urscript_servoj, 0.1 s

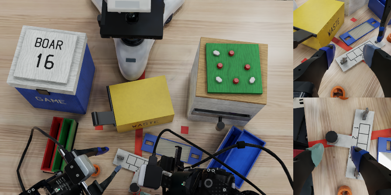R joints 10 45 -64 96 16 22 -9, 145 -22 60, 8 65 -75, 99 -14 -1, 42. L joints 10 -42 42 85 -13 -8 -27, 192 56 96, 58 -74 -32, -79 -62 0, 42. Camera 58 -25 903, 33 1 -94, 4 -100 0
servoj([0.1667, 0.7897, -1.1150, 1.6675, 0.2773, 0.3894, -0.1546]) # right
rq_move(148) # right
servoj([0.1782, -0.7278, 0.7408, 1.4773, -0.2265, -0.1361, -0.4707]) # left
rq_move(148) # left

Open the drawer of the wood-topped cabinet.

servoj([0.1431, 0.8635, -1.0743, 1.7215, 0.3237, 0.3632, -0.1487]) # right
servoj([0.1888, -0.6932, 0.7790, 1.4045, -0.1741, -0.1259, -0.5522]) # left
